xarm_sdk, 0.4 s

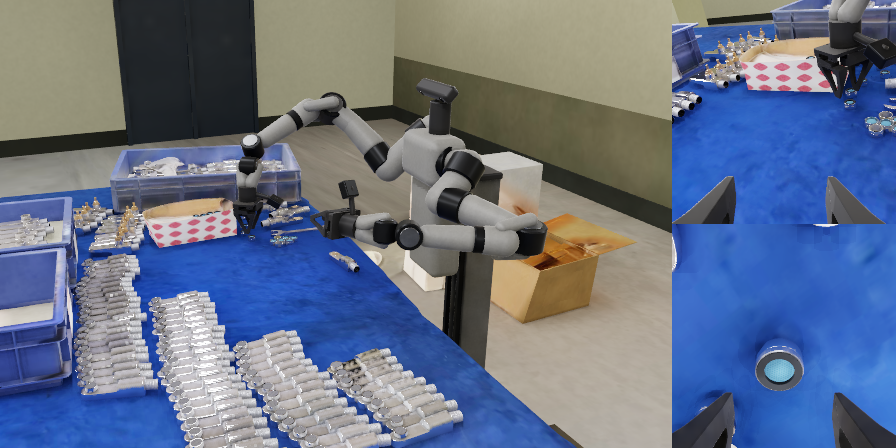R 485 -260 42, 0 1 -100, 55 84 1, 43. L 393 149 199, 46 -89 -5, -88 -45 -15, 39. Camera 910 1703 780, -32 -88 -34, -94 34 0
right.set_servo_cartesian([484.7, -260.2, 41.8, 179.5, -0.5, 146.8])
right.set_gripper_position(407)
left.set_servo_cartesian([392.5, 149.4, 198.7, -109.2, -80.7, -133.7])
left.set_gripper_position(371)

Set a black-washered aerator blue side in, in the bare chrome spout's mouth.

right.set_servo_cartesian([485.8, -261.1, 39.9, 179.6, -0.2, 146.7])
right.set_gripper_position(415)
left.set_servo_cartesian([392.5, 149.4, 198.5, -108.9, -80.8, -133.9])
left.set_gripper_position(376)
